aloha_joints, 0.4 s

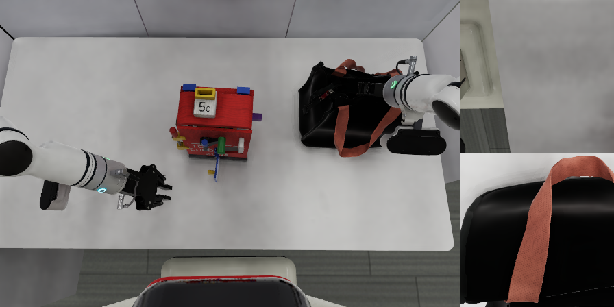R joints 39 66 -124 -87 60 62 -135, 470 -315 185, 46 -2 -89, 5 100 0, 10. L joints -47 -57 152 103 -112 -42 -123, 249 128 164, -6 -47 -88, 100 -6 -4, 16. Camera 147 -11 866, 25 0 -97, -1 -100 0
[-0.828, -0.998, 2.651, 1.802, -1.952, -0.733, -2.151, 0.26, 0.688, 1.151, -2.160, -1.523, 1.046, 1.090, -2.360, 0.16]

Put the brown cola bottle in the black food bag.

[-0.828, -0.998, 2.651, 1.802, -1.952, -0.733, -2.151, 0.26, 0.835, 1.284, -2.191, -1.129, 1.203, 1.127, -2.613, 0.00]
